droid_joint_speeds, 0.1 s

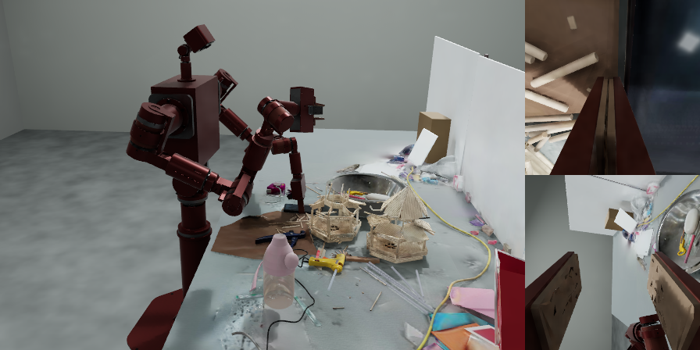R joints 157 -92 -78 -90 55 101 53, 506 -117 496, 49 84 -23, 5 -29 -96, 37. L joints 41 91 -23 -80 -38 90 113, 430 129 19, 16 -12 -98, 0 99 -12, 0. Base. Head 1 55. Camera 623 -1764 868, -18 92 -34, 98 19 0

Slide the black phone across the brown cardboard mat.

[0.00, 0.00, 0.00, 0.00, 0.00, 0.00, 0.00, 0.51, 0.03, -0.15, -0.06, -0.14, 0.00, 0.03, 0.05, 1.00, 0.000, 0.000, 0.00, 0.00, 0.00]
